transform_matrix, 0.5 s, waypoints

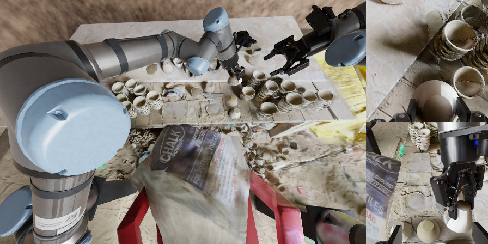R 579 -240 216, -9 74 -67, 99 13 0, 87. L 635 -152 110, 15 -50 -85, -77 -61 22, 54. Camera 138 39 584, 40 10 -91, 11 -99 -6
right matrix: -0.087 0.992 -0.093 0.579 0.662 0.127 0.738 -0.240 0.744 0.003 -0.668 0.216; gripper: 0.087
left matrix: 0.625 -0.765 0.154 0.635 -0.620 -0.607 -0.498 -0.152 0.475 0.215 -0.853 0.110; gripper: 0.054

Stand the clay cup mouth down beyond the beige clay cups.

right matrix: -0.087 0.992 -0.094 0.576 0.663 0.128 0.738 -0.260 0.744 0.002 -0.668 0.233; gripper: 0.088
left matrix: 0.384 -0.913 0.137 0.647 -0.838 -0.407 -0.364 -0.163 0.388 0.025 -0.921 0.081; gripper: 0.014
